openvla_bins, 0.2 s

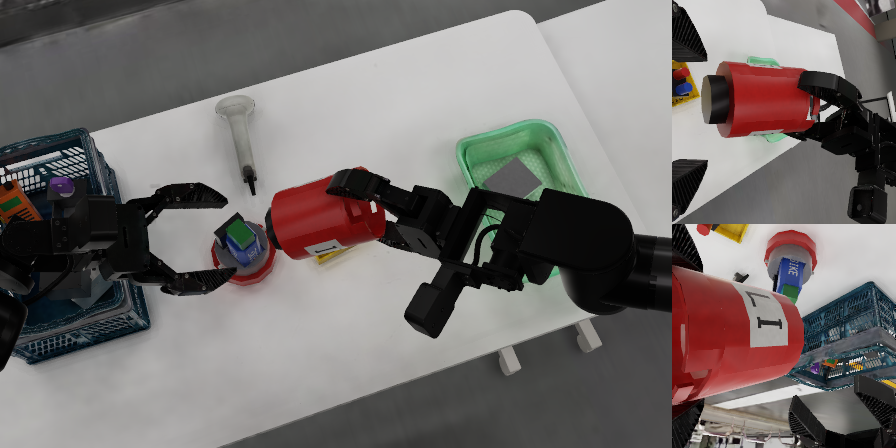R 12 -26 954, -77 -20 60, -45 -49 -74, 95. L -137 16 923, 87 -4 48, 16 97 -20, 81. Camera 1166, 0 -36 -93

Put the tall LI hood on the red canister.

125 133 121 128 119 131 137 128 128 128 128 128 128 204
